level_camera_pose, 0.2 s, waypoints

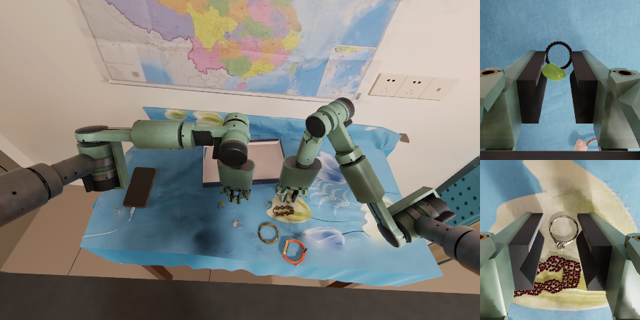R 176 675 369, 0 100 1, 100 0 -7, 23. L -1 674 363, 0 100 0, 97 0 -26, 16. Base. Head 0 52. Camera 690, 2 79 61, 100 -2 0
R544669342500600501600500493023 L500668341500600500597500474016 B500500500 E500500

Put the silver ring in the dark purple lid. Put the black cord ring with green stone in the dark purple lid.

R544669342500600501600501493006 L500668341500600499597500474004
